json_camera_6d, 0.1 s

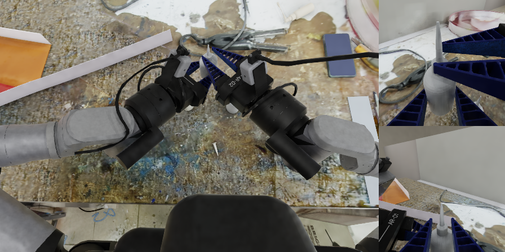R 46 -160 541, -68 -70 23, 73 -66 14, 30. L 48 -146 603, 69 -59 42, 72 65 -26, 39. Camera 725, -7 -27 -96
{"right": {"position": [0.046, -0.160, 0.541], "rotation": [-0.057, -0.267, -0.962, 0.735, -0.664, 0.141], "gripper": 0.030}, "left": {"position": [0.048, -0.146, 0.603], "rotation": [0.117, -0.477, -0.871, 0.716, 0.648, -0.259], "gripper": 0.039}}

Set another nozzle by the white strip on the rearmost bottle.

{"right": {"position": [0.048, -0.159, 0.546], "rotation": [-0.061, -0.280, -0.958, 0.737, -0.660, 0.146], "gripper": 0.031}, "left": {"position": [0.048, -0.146, 0.603], "rotation": [0.117, -0.477, -0.871, 0.716, 0.648, -0.259], "gripper": 0.000}}
